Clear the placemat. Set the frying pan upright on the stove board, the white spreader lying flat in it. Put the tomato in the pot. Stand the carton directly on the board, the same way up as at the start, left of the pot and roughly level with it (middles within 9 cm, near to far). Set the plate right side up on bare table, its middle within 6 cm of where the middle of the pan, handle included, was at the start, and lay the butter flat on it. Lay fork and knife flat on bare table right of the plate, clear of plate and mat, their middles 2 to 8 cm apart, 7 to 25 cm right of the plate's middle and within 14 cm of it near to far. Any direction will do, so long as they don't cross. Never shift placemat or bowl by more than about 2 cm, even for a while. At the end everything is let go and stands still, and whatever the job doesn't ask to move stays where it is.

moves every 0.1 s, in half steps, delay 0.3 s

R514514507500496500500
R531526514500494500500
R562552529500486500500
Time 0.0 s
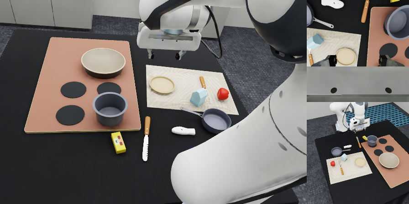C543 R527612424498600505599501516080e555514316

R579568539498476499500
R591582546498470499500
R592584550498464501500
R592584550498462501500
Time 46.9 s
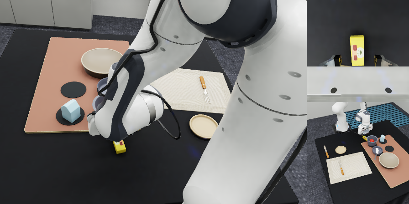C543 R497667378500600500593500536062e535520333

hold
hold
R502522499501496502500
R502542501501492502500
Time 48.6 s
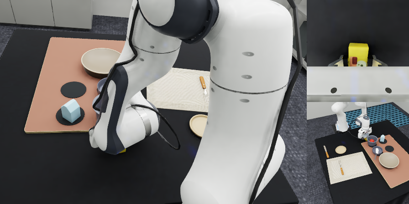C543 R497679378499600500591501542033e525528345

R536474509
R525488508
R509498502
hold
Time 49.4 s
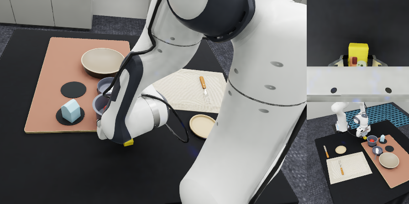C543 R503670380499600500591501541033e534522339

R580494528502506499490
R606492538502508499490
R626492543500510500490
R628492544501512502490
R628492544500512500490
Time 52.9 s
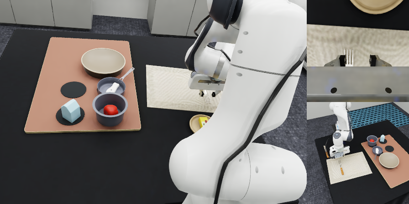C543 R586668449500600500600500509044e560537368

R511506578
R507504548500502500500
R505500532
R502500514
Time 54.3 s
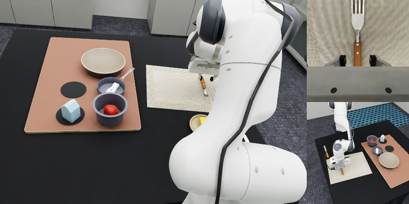C543 R590672477500600500600500505044e563555382

R499504504501502502487
R501500502501500502463
R498502501500500500468
R500502500500500500484
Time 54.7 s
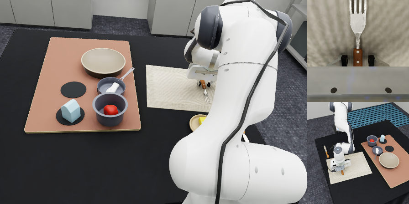C543 R590679477500600500600500504035e563560385

R500502500500500500484
R500502500500500500484
R500486500
R499468498
R504454482
R509454464500498500490
R510474462
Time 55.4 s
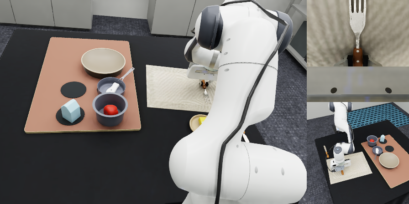C543 R590678478499600500600501504017e563559384

R505488474
R501498489
hold
hold
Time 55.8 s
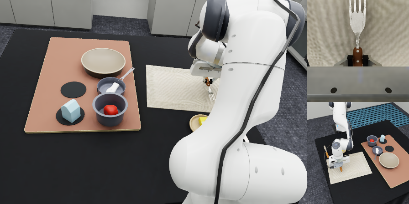C543 R592671472499600500600501505017e563552380

hold
hold
hold
hold
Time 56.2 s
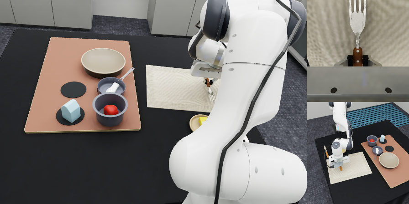C543 R592671471499600500600501505017e563551379

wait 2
R505498480
R510498462500498500490
R522494421
R528492397500496500490
R532490373500494500490
R531490371500494500490
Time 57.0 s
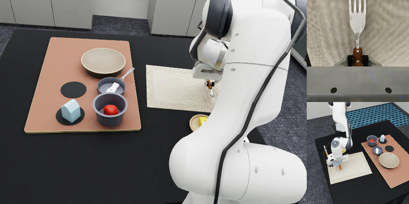C543 R594670466499600500600501506017e564547377

R533494369502494499490
R533494369502494499490
R532504375502494499490
R530514382500494500490
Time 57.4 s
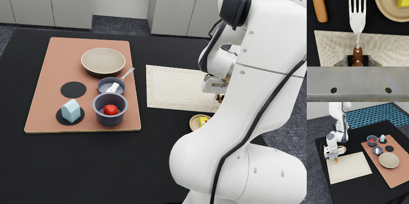C543 R601668440499600499600501510017e567536366

R524534413
R516548438502498501490
R506546476
R502540493
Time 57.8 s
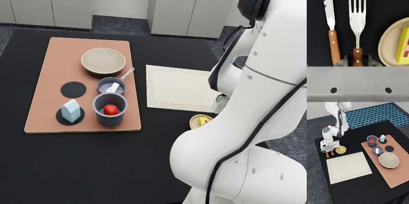C543 R608670414500600499599500514017e571529357

R500520506
R500510506
R502504501500500500514
R501502502500500500513
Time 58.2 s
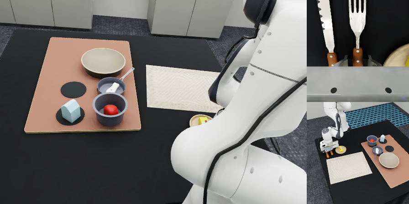C543 R609678407499600500599501515017e575532359

R501502504500500500510
hold
hold
hold
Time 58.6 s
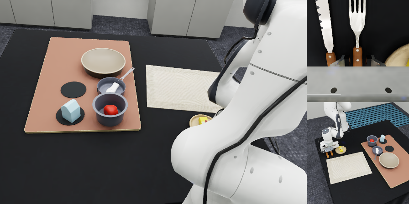C543 R609679408499600500599501515029e576533360

hold
hold
hold
hold
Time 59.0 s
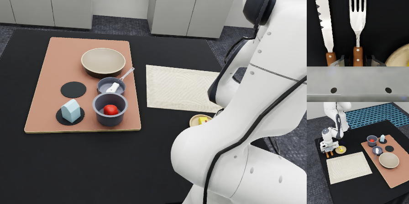C543 R609679408499600500599501515029e575532359

R500474500
R500448500
R498416499
R495406495
R497430495
R498456494
R499488496
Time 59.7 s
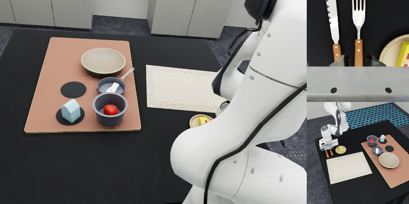C543 R609667409499600501599501515029e572527352

hold
hold
hold
hold
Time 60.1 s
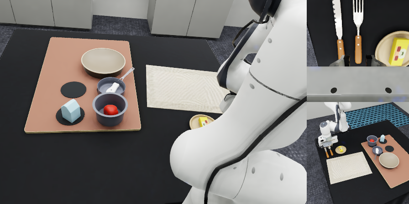C543 R609659408499600500599501515029e569522344

hold
hold
hold
hold
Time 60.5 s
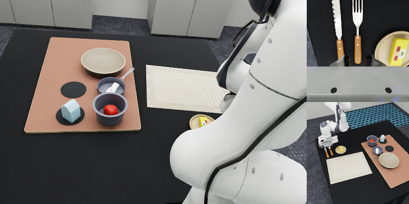C543 R609659408499600500599501515029e569522344

hold
hold
hold
hold
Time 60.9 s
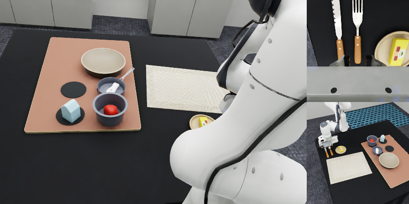C543 R609659408499600500599501515029e569522344

hold
hold
hold
hold
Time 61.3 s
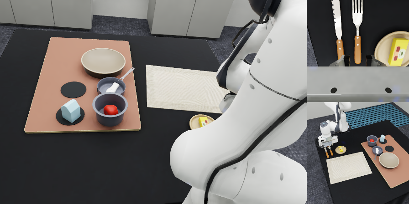C543 R609659408499600500599501515029e569522344

done
